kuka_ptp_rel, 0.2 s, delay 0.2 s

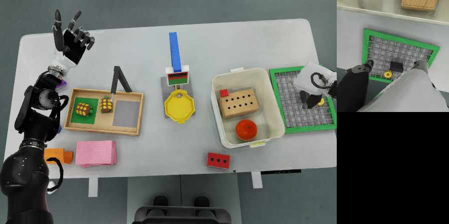R joints 91 -54 -34 69 -114 -4 21, 460 -393 76, 3 -15 -99, 95 32 -2, 70, tips 46 79 228, 55 169 221, 11 109 168, -6 123 161, -22 138 155. L joints -51 20 -50 -27 -4 -26 2, 639 285 235, 62 -51 60, 63 -14 -77, 94, tips -70 60 227, -75 178 213, -16 105 170, 1 120 164, 17 134 159. Camera 160 -10 869, 29 5 -96, 1 -100 -5

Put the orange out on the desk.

R: PTP_REL {A1 1.65, A2 -0.21, A3 -0.10, A4 2.48, A5 -0.85, A6 0.87, A7 0.16}
R: GRIP(79.5)
R: SET_thumb({thumb_x 1.7, thumb_y -1.8, thumb_z -0.1})
R: SET_index({index_x 1.5, index_y 1.5, index_z -1.0})
